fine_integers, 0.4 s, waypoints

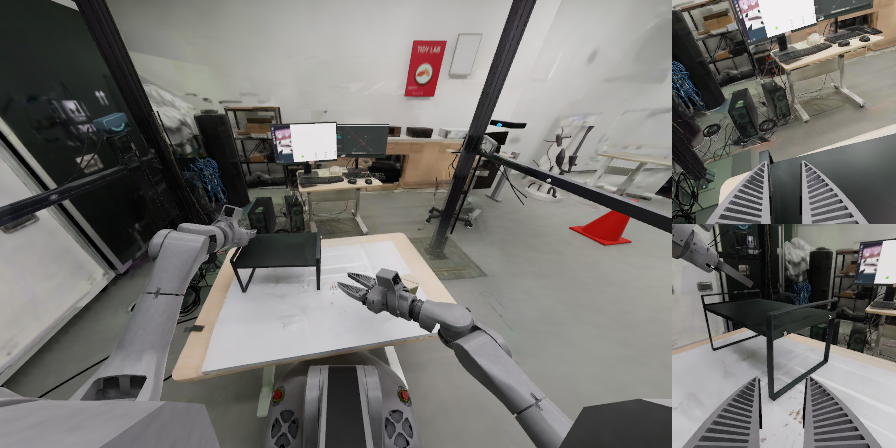R 348 -15 135, 64 71 -29, 74 -67 1, 46. L 532 376 216, 86 6 -51, -6 -98 -21, 33. Base. Camera -115 23 673, 84 0 -55, 0 -100 0
34797,-1455,13490,-20052,-9023,-14908,4633,53229,37608,21595,-25992,2330,-14589,3255,0,0,0

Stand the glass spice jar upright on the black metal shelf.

29405,-9949,14503,-21277,-7891,-15290,9453,48651,33922,23573,-27110,4182,-15265,2592,-23,-3,-2
